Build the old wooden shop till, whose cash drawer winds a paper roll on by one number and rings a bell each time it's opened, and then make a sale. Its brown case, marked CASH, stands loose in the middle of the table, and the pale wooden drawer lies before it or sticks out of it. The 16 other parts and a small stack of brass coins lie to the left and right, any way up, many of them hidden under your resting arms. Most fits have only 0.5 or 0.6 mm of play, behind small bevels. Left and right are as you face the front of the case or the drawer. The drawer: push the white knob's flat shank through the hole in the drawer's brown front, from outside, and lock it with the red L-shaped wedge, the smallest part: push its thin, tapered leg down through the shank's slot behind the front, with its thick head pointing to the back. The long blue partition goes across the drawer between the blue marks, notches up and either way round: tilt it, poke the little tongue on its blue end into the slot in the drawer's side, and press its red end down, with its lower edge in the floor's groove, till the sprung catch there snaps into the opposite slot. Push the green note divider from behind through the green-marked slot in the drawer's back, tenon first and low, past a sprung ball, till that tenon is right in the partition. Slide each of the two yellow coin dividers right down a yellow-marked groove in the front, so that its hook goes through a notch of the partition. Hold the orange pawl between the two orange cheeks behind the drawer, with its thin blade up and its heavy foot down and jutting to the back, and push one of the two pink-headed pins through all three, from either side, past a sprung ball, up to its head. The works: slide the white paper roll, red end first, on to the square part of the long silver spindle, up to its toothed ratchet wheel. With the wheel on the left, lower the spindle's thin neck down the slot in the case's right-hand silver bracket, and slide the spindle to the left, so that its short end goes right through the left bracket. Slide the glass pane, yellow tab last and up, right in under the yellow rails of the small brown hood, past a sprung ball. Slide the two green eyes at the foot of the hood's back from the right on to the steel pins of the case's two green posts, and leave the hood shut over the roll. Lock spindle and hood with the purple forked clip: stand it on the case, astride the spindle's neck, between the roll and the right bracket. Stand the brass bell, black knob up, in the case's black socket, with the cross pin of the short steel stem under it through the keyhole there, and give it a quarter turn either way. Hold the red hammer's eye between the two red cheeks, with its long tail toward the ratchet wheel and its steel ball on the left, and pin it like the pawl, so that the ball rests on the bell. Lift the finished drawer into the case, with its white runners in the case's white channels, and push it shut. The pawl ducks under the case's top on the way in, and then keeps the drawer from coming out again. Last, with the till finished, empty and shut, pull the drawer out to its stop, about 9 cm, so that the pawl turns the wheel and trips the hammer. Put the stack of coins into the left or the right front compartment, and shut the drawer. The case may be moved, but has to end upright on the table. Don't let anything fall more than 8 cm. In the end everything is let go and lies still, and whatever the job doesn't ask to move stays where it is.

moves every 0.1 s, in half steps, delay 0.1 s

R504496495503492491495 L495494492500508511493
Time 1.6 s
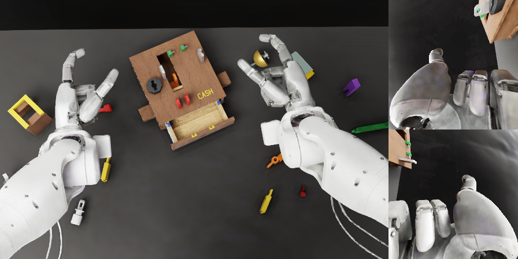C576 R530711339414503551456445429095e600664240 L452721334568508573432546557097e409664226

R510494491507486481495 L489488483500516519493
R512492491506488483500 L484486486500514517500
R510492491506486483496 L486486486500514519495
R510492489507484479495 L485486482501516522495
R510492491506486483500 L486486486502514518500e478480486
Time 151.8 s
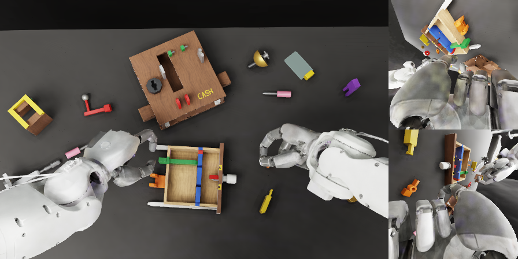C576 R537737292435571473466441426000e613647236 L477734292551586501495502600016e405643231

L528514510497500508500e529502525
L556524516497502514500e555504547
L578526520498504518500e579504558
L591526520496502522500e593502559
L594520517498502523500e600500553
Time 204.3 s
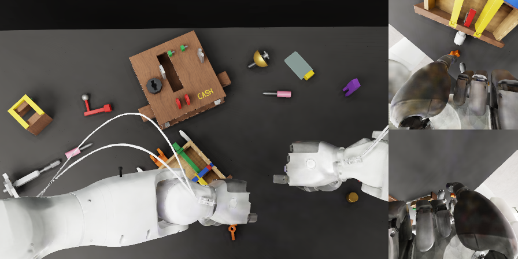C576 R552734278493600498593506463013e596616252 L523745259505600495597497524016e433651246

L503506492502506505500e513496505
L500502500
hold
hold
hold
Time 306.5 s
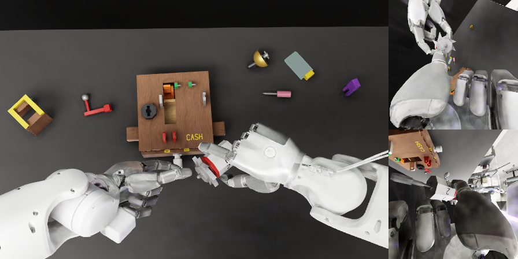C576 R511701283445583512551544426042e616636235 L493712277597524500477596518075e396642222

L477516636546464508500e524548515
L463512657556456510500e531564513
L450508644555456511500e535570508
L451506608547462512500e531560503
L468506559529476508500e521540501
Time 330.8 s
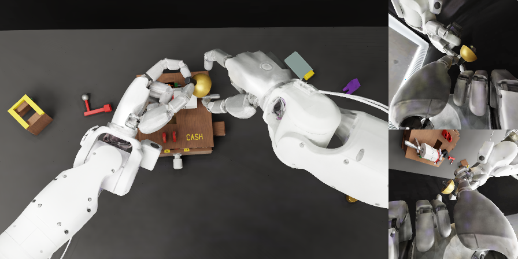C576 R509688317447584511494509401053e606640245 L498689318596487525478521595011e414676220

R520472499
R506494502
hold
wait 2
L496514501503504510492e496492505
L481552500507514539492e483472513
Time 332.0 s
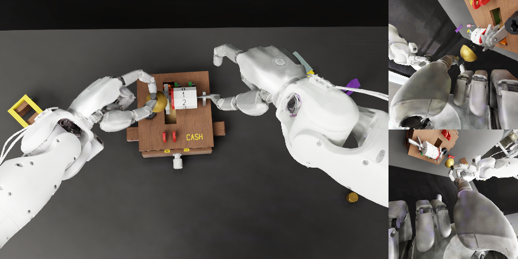C576 R512683316447584511493509401053e609638243 L477713318589545507490505599011e407663224

L493502502
hold
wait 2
L499524504e511512504
L499568502e535532510
L504574495e537536509
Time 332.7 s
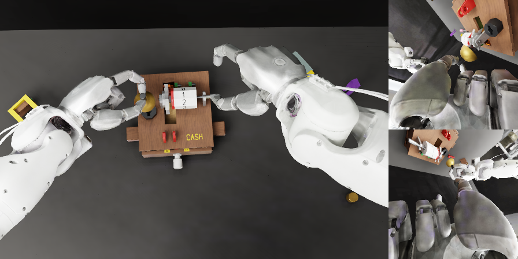C576 R512683316447584511493509401053e609638243 L473721319587549507490504599011e407663225

L506538496e519518505
L503506499
hold
hold
hold
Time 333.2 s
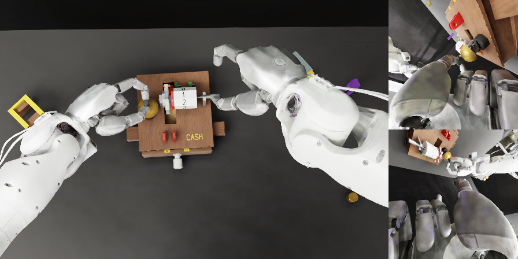C576 R512683316447584511493509401053e609639243 L474726318587549506490505599011e411666226

hold
R494506500501498503500e497506501
R478524501504498512500e492526504
R462544499506498524500e486550503
R452562491508498531500e479570499
R449572482511500534500e476584491
R453574470515502535500e475590480
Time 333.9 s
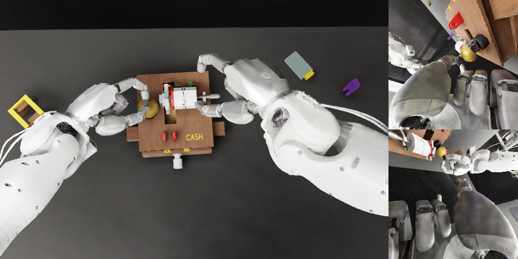C576 R502696315429569516492515401053e605652242 L474726318587550506490505599011e411666226

R465570462516502533500e476586472
R475564457513502528500e480576467
R484550460510504520500e484560469
R492530474506504513500e491536478
R497510490e496512492
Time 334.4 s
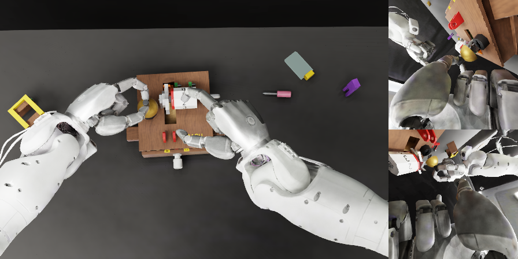C576 R497709306417549525485523404053e601669236 L474726318587550506490505599011e411666226

hold
hold
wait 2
L500504500
L500508500
L500508500
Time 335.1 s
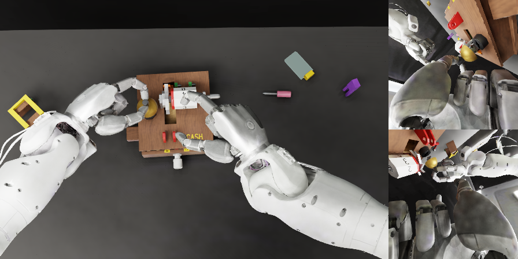C576 R496710305416548526484524404053e600670235 L474726319587550506490505599011e411667226

L500508500
L503504499
L503504499
L501506498
L501508498
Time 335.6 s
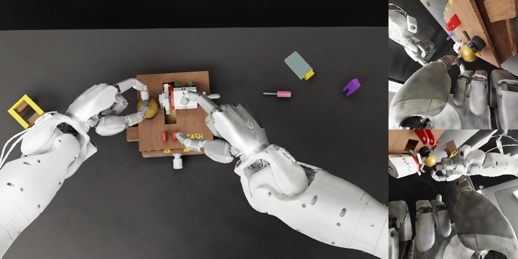C576 R496710305416548526484524404053e600670235 L474728319587550506490505599011e412667226

L500508500
L503506499
L503508499
L500508500e505514493
L500500500
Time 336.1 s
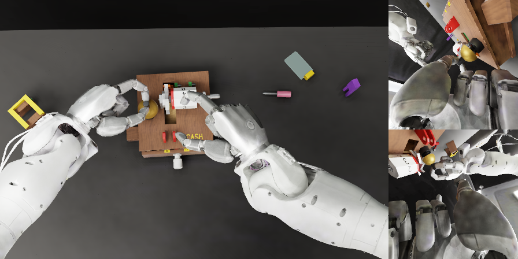C576 R496710305416548526484524404053e600670235 L474729319587549506491504599011e413668227

hold
hold
hold
hold
L500498500503500499492
L500494500503498499492
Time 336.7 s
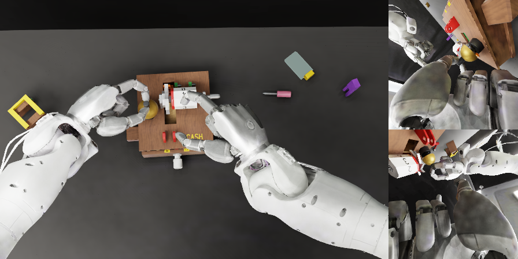C576 R496710305416548526484524404053e600670235 L474729319587549506490504599011e413669226

L500492500501496498492
L498492499
L498496499
hold
hold
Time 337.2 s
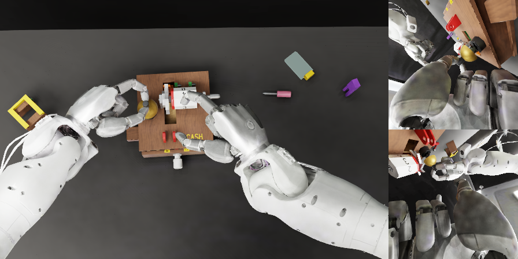C576 R496710305416548526484524404053e600670235 L474728318587549508489504599011e412669225

hold
L500502500
L500504500500502500492
L502504501
L502506501
L503506499
L503508499
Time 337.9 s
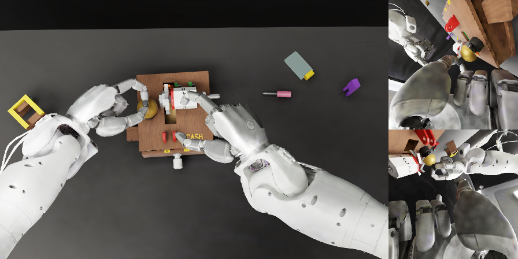C576 R496710305416548526484524404053e600670235 L474729319587548508489504599011e413670225

L500508500
L500508500
L500500500
hold
hold
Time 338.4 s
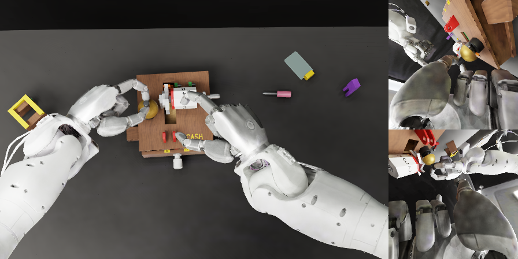C576 R496710305416548526484524404053e600670235 L474729319587548508489504599011e414670225

hold
hold
L500498500503500499492
L500496500503498497492
L501494498503496497492
L501492498505496498492
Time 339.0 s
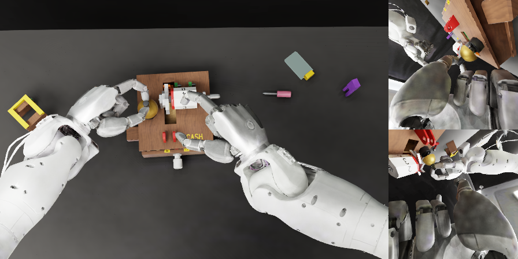C576 R496710305416548526484524404053e600670235 L474729319588548509489503599011e414670225

L498494499
hold
hold
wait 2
L502502501501502498492
L502504501
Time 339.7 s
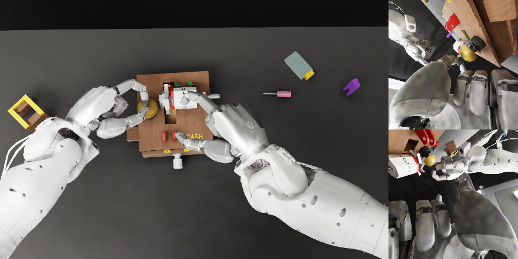C576 R496710305416548526484524404053e600670235 L474728319588546511488501599011e413670224

L503506499
L501506498
L500506500
L500506500
L500508500
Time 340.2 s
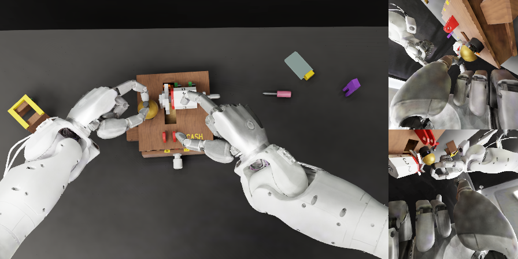C576 R496710305416548526484524404053e600670235 L474729319588546510488500599011e414671225

L500500500
hold
hold
hold
hold
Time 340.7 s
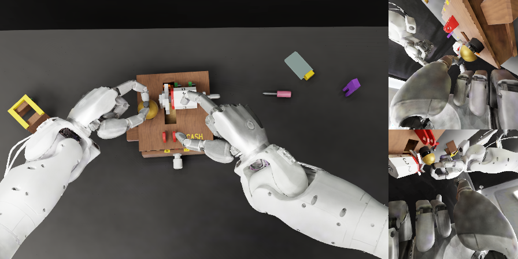C576 R496710305416548526484524404053e600670235 L474729319588546510488501599011e414671225

L500498500501500498493
L500496500
L500496500
L500494500
L499492502503498499493
L499494502
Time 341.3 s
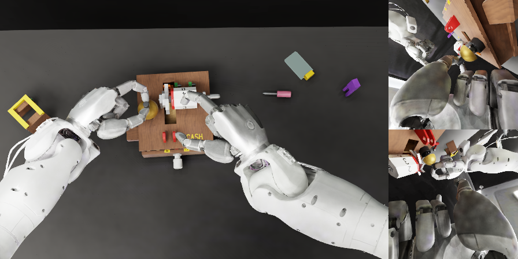C576 R496710305416548526484524404053e600670235 L474728319588545511488500599011e414671224

hold
hold
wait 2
L500502500
L500504500
L502506501
